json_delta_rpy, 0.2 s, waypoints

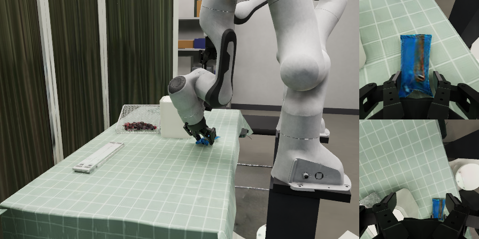R 369 -210 276, 0 0 -100, -97 26 0, 76. L 343 22 22, -17 -59 -79, -96 27 0, 48. Camera 59 1199 446, 31 -91 -27, -95 -32 0

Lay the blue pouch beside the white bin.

{"right": {"position": {"x": 0.4, "y": 0.0, "z": -0.2}, "rotation": {"roll": 0.0, "pitch": 0.0, "yaw": -0.1}}, "left": {"grip": 0.49}}
